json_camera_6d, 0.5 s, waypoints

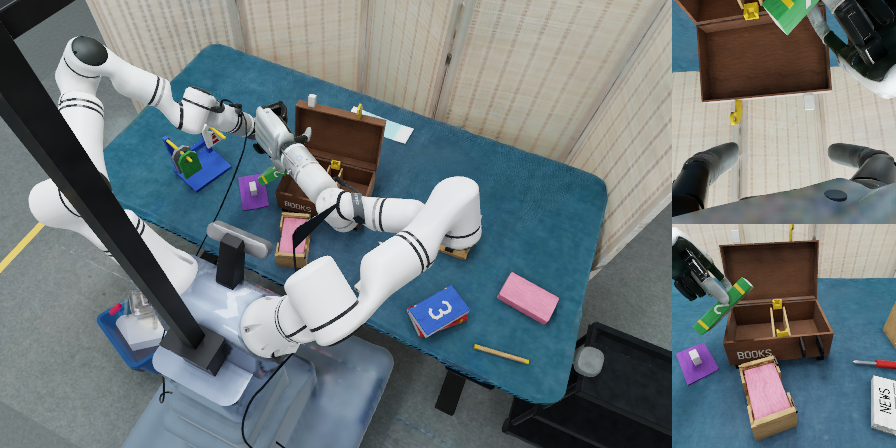R -98 -221 1088, 36 -36 86, -89 -41 20, 68, tips -4 81 137, -14 139 153, -15 87 76, -34 78 72, -51 80 66. L -125 -157 1250, 63 75 23, 26 -48 84, 76, tips 5 77 139, 18 143 151, 21 87 84, 37 78 73, 54 80 67. Camera 1155, 1 -53 -85
{"right": {"position": [-0.098, -0.221, 1.088], "rotation": [-0.277, 0.842, 0.462, -0.891, -0.405, 0.204], "gripper": 0.068, "thumb": [-0.004, 0.081, 0.137], "index": [-0.014, 0.139, 0.153], "middle": [-0.015, 0.087, 0.076], "ring": [-0.034, 0.078, 0.072], "little": [-0.051, 0.080, 0.066]}, "left": {"position": [-0.125, -0.157, 1.250], "rotation": [-0.737, 0.467, 0.488, 0.256, -0.476, 0.842], "gripper": 0.076, "thumb": [0.005, 0.077, 0.139], "index": [0.018, 0.143, 0.151], "middle": [0.021, 0.087, 0.084], "ring": [0.037, 0.078, 0.073], "little": [0.054, 0.080, 0.067]}}

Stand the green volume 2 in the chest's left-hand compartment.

{"right": {"position": [-0.078, -0.210, 1.110], "rotation": [-0.269, 0.644, 0.716, -0.839, -0.522, 0.154], "gripper": 0.054, "thumb": [-0.004, 0.085, 0.134], "index": [-0.014, 0.133, 0.153], "middle": [-0.015, 0.087, 0.076], "ring": [-0.034, 0.079, 0.072], "little": [-0.051, 0.080, 0.066]}, "left": {"position": [-0.072, -0.178, 1.224], "rotation": [-0.598, 0.731, 0.328, 0.166, -0.287, 0.943], "gripper": 0.028, "thumb": [0.005, 0.077, 0.139], "index": [0.018, 0.143, 0.151], "middle": [0.021, 0.087, 0.084], "ring": [0.037, 0.078, 0.073], "little": [0.054, 0.080, 0.067]}}
